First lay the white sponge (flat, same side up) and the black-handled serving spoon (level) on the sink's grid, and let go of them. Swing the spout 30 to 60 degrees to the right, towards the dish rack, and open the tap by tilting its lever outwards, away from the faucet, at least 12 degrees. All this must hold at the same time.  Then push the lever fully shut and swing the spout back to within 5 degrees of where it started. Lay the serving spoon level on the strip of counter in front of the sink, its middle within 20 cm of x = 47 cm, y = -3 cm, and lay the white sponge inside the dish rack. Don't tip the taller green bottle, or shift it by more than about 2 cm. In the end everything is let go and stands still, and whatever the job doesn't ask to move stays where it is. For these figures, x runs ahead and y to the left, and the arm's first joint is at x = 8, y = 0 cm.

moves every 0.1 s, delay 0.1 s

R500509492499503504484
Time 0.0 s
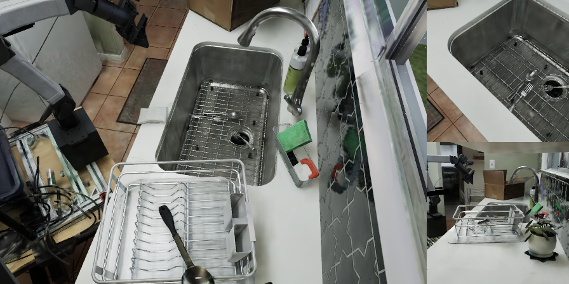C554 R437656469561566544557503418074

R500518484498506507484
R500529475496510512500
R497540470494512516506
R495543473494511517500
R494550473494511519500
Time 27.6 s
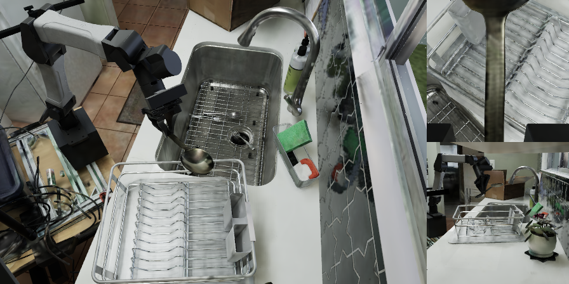C554 R467664375537577448417503445014

R514507536500501501490
R512505529
R510505529500501500490
R508506530500502500490
R509507537500501501490
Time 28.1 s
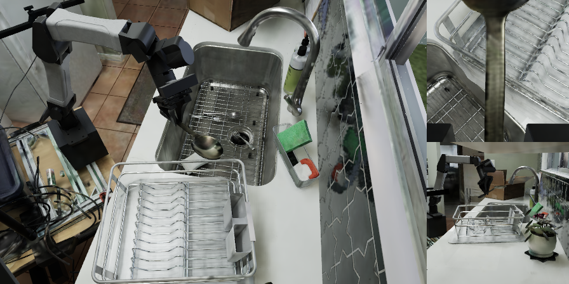C554 R472667389536579450418502444014

R508506530
R507507530500501500490
R506508531500502500490
R506510537500502501490
R506508531
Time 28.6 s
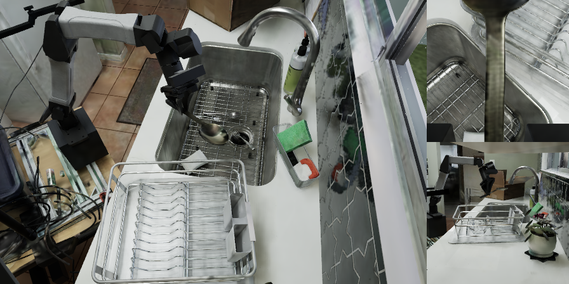C554 R475670402535581452418501442014

R505509530501502500490
R505510530
R506512536501502500490
R504510530
R506514529501501501490
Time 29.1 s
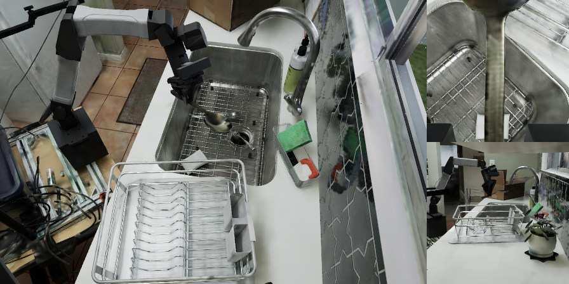C554 R478676418534583455419501442014

R508517528501502501490
R511521532502501501490
R507518527
R509521523502501502490
R512525520503501502490
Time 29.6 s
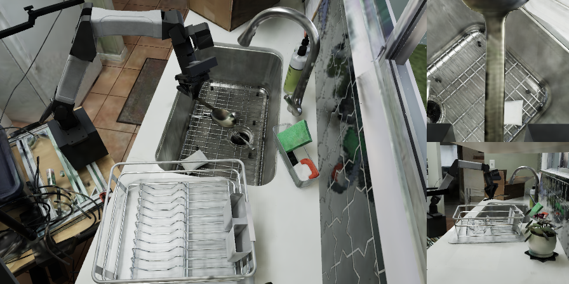C554 R481683429531585457418501442014

R516531523504501502490
R510527520504500503490
R512528519505499503490
R515529516505499502490
R517534515505499502490
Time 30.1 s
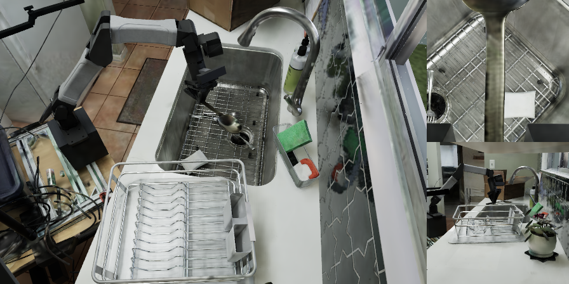C554 R488695435528587460418501443014

R512530512504499502490
R510532511504500502490
R510533511504500501490
R513538511505500501490
R507532508504499502490
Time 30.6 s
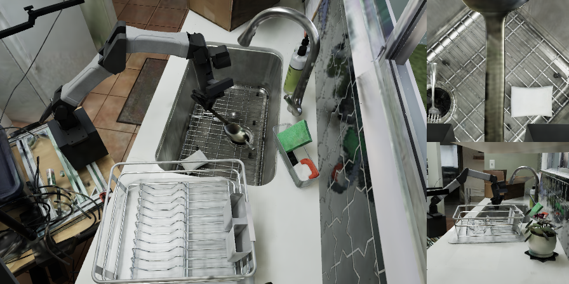C554 R493709438525590464417501444014

R504535506503499502490
R503536504
R500543503502500502490
R491542500501500506490
R487548499501500507490
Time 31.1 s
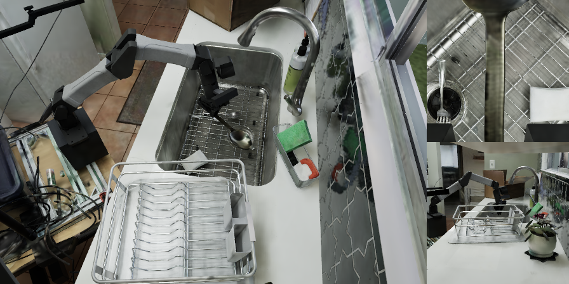C554 R497721440527591468418504443014

R488550500501499506490
R489553500501499505490
R486544499500499506490
R485545498500499506490
R488546498501500505490
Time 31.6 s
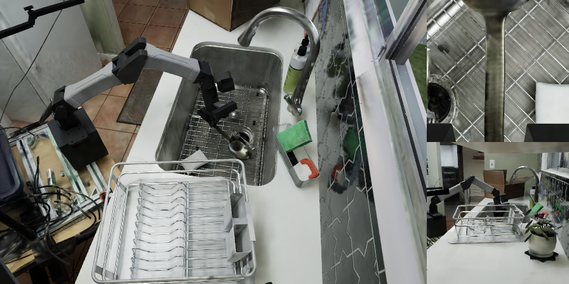C554 R496737441526591469418504443014

R489551498501500505490
R485545497500500506490
R487545497500500505490
R492542497501500503490
R493542497501500503490
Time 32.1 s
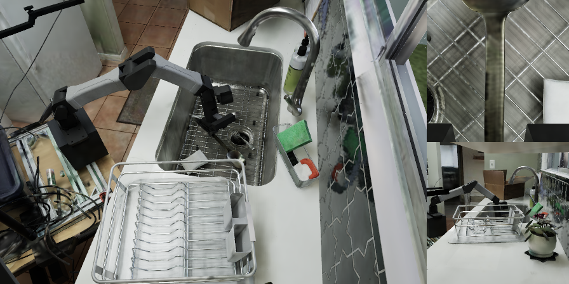C554 R495753441524592470418503443014

R492539497501500503490
R496533497
R501517498
R503507498
R504501498
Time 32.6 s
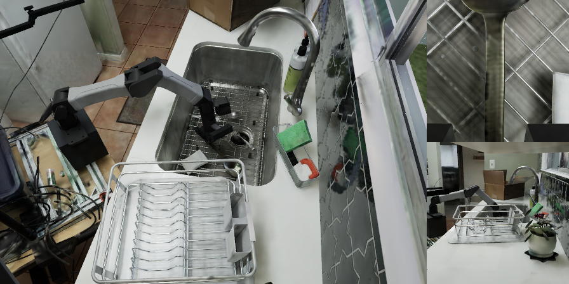C554 R492765441521593470418500443014

R502501497
R501502497500500500516
R500502497500500500516
R499501497500500500515
R498502498
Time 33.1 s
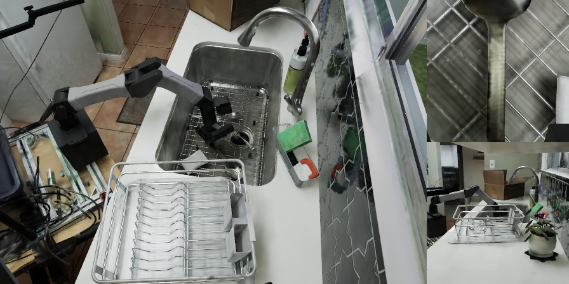C554 R494764441523593470418502443029

R496493499
R495485499
R495470499
R495456499
R500457500
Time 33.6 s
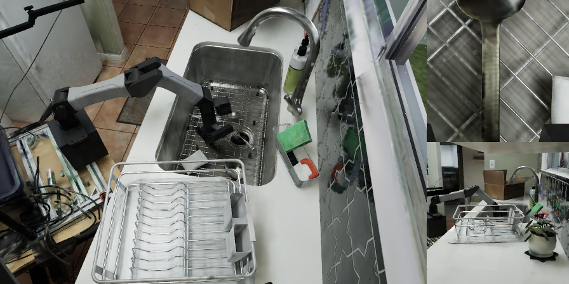C554 R492762440519593470417499444028

R506464501
R502478501
R496488499
R495490499
R495490499
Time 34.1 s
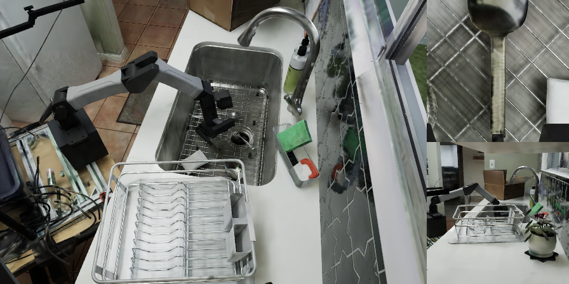C554 R494756441522593470417502444028

R497489500
R501489501
R503491501
R501496500
hold
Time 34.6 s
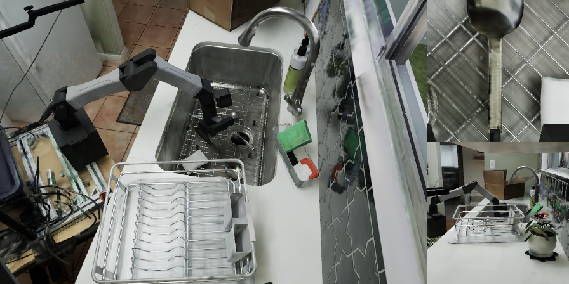C554 R494753441523593470418502444028

R498503500
R498502500
R499502500
R499502500
R499502500
R499502500
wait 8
R499491499498497498538
R500480498495494495538
R503461497491489489524
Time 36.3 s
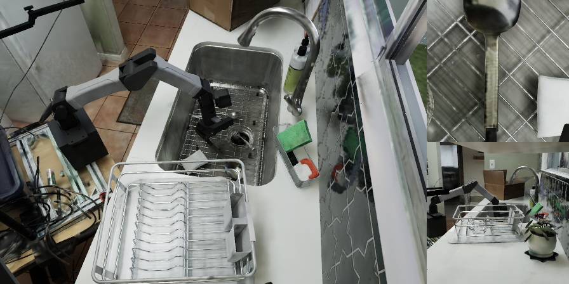C554 R490754440521593470419500442064

R511440496488486483500
R513429496486484481500
R511428498484482481500
R506435497483482483500
R501442495482482485500
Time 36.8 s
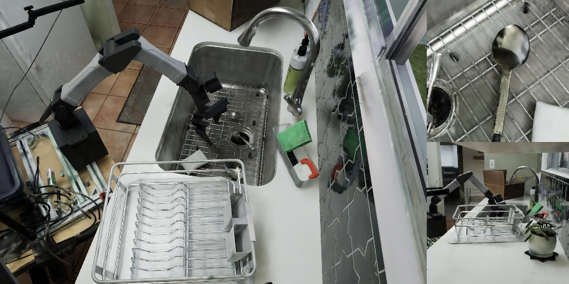C554 R495731437550579466433511427067

R501446493482483485500
R502446492482483485500
R504447492483483485500
R505448492484483485500
R507452491484483484500
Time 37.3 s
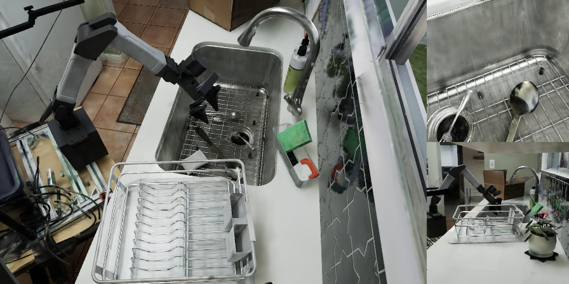C554 R497711434575557468453512412067

R508457488485483485500
R510463487486483485500
R512467484488483485500
R515472482489482485500
R518475484491481484500
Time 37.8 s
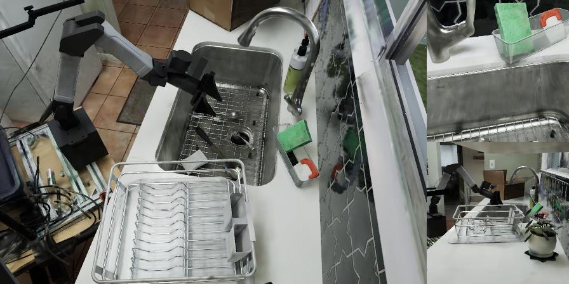C554 R504696427593530478474509404067

R522479486492481484500
R524484488493480484500
R529495490493480485508
R533505491494480487508
R527507498495485492500
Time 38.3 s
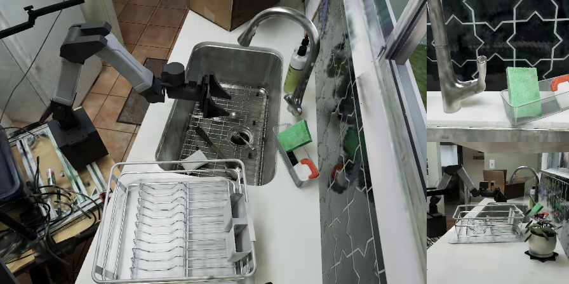C554 R515686417600502496496506400075

R532498503497487490500
R540490505498489488500
R543492504498491488500
R543499502499494491500
R544502501499497493500
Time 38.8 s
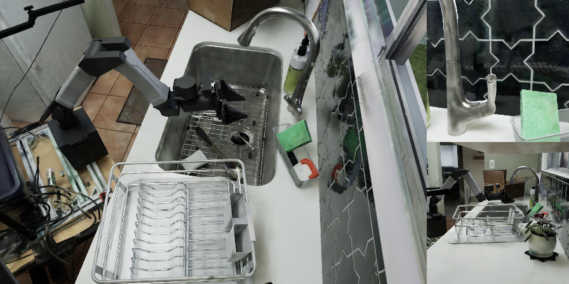C554 R530684417599489508509503400075

R539502503500499495500
R538503504500499497500
R540504504500500497500
R539504504
R536505504
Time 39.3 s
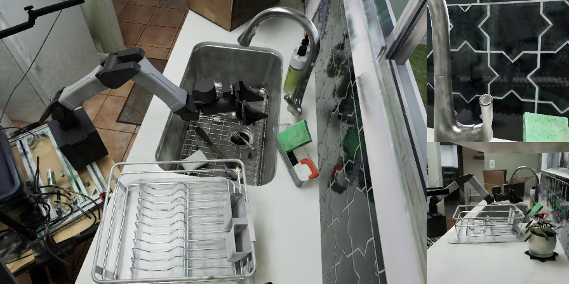C554 R546682416598483509510502400075

R532505505
R530504506
R526504508
R523505508
R519506509
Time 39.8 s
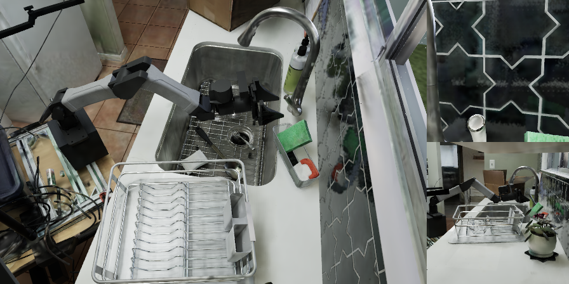C554 R557681416598483509510502400075

R516506509
R514507510
R513507510
R509509509
R508510509
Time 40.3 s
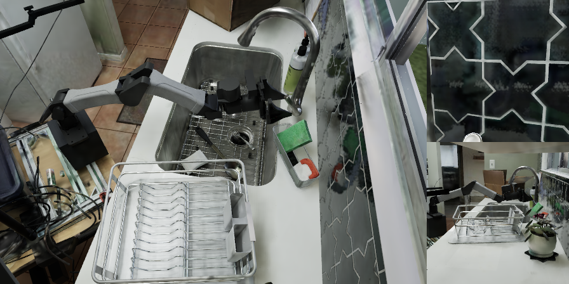C554 R562680416598483510510501401075

R509510508
R510510508
R509510509
R508509509
R507509509
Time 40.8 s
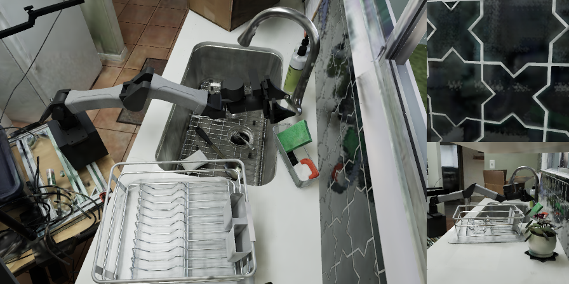C554 R565679416598483510510502401075

R504510509
R502510508
R502511508
R502512508
R502511508
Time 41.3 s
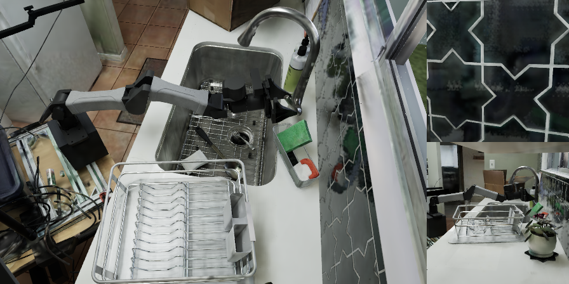C554 R566679417598482510510501401075

R501512507
R501508504
hold
R500498498
R500497498
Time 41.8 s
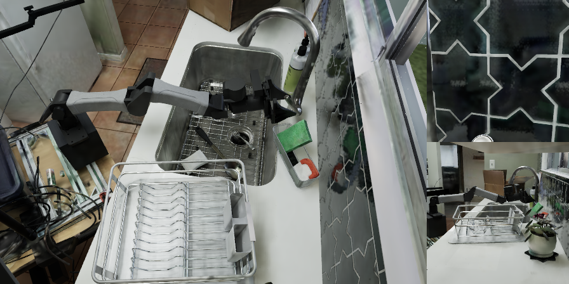C554 R566682419598483509510502401075

R500498498
R500497498
R500497499
R500497499
R500497499
R500497499
R500498499
R500498499
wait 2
R500499497500500500460
R500499495500500500460
R500499492500500500471
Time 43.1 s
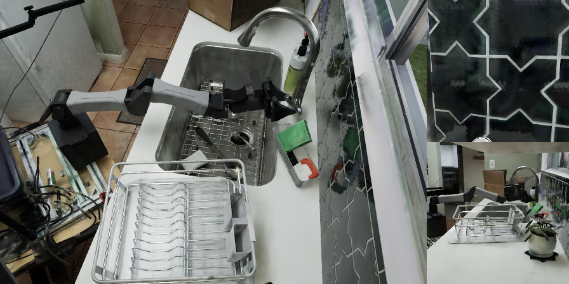C554 R566682419598483509510502400038

R499500490500501500493
R499501490500501500508
R499502488
R499503488500501500500
R499502487
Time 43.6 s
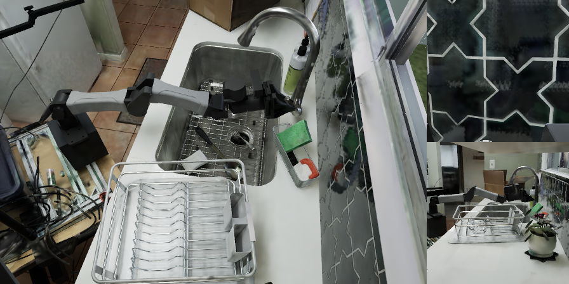C554 R566681418598483509510502400030

R499503484500502500500
R499503482
R499503482
R499503484
R499502488
R499503490
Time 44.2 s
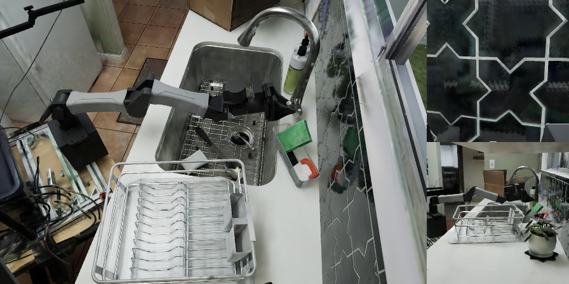C554 R566681415598483508508502400030

R499503492
R499503492
R499503492
R500505493
R500504495
